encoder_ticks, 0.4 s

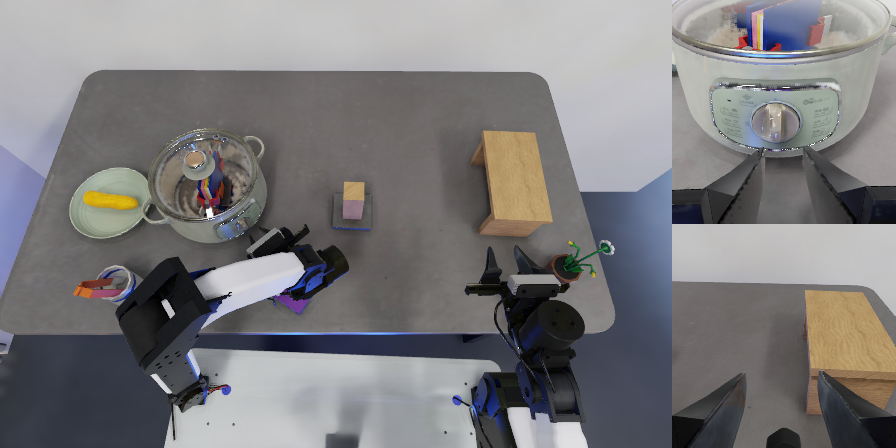R joints 3 18 21 -15 0 0, 249 -288 201, 96 3 -26, 4 -100 1, 44. L joints -51 104 60 -56 -68 -102, 302 187 107, 66 64 -39, 70 -72 1, 24. Camera -2 10 855, 41 1 -91, 4 -100 0
2078,2255,2284,1875,2051,2046,44,1466,3226,2732,1407,1272,882,24

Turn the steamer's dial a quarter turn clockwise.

2078,2255,2284,1875,2051,2046,44,1515,3177,2647,1601,1265,1055,24
